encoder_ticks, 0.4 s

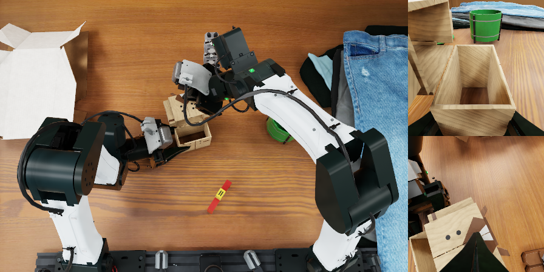R joints 29 111 83 -31 -33 -44, 373 52 135, 13 68 -72, 99 -16 2, 0. L joints -7 120 26 62 65 29, 301 65 40, 27 -94 -22, -96 -27 -2, 46. Camera 29 35 866, 32 -3 -95, -1 -100 2
2375,3315,2998,1693,1669,1552,0,1972,3408,2341,2755,2782,2383,46

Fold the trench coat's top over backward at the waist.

2357,3391,3056,1728,1651,1530,0,1972,3408,2341,2755,2783,2383,41
